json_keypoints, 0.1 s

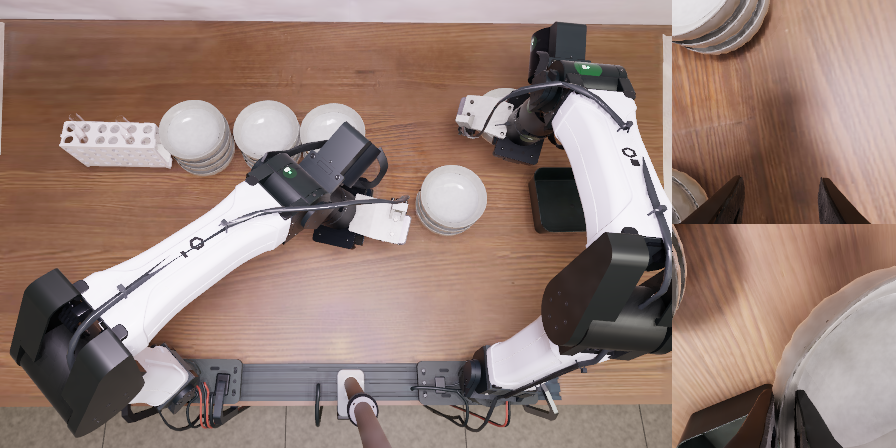R 395 -295 143, 23 -8 -97, 93 -27 24, 10. L 253 -48 142, 10 -42 -90, -96 21 -20, 37. Camera 59 -4 785, 28 -1 -96, 1 -100 1
{"right": {"points": [366.9, -285.3, 259.2, 380.7, -290.6, 139.1, 408.5, -298.6, 146.4]}, "left": {"points": [240.8, 2.6, 249.6, 225.5, -42.4, 135.8, 280.0, -54.2, 147.4]}}

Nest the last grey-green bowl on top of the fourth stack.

{"right": {"points": [330.0, -260.1, 287.6, 353.5, -267.5, 169.7, 371.7, -273.3, 175.4]}, "left": {"points": [232.8, 45.2, 251.9, 224.3, -5.7, 139.8, 280.9, -7.9, 151.4]}}
